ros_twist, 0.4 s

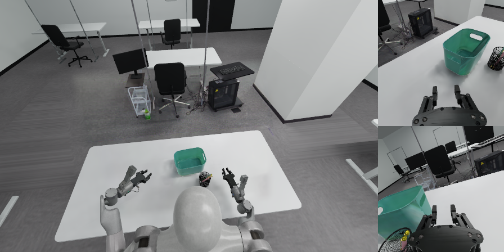R 440 -233 156, 97 26 1, 25 -92 -32, 27. L 403 316 226, 72 -58 -39, -62 -79 2, 35. Camera -74 37 1202, 68 -1 -73, -3 -100 -1

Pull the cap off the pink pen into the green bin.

right_twist: {linear: {x: -0.074, y: 0.087, z: -0.027}, angular: {x: 0.29, y: -0.06, z: -0.12}}
right_gripper: {position: 0.027}
left_twist: {linear: {x: 0.005, y: -0.123, z: -0.003}, angular: {x: 0.05, y: 0.14, z: -0.37}}
left_gripper: {position: 0.034}
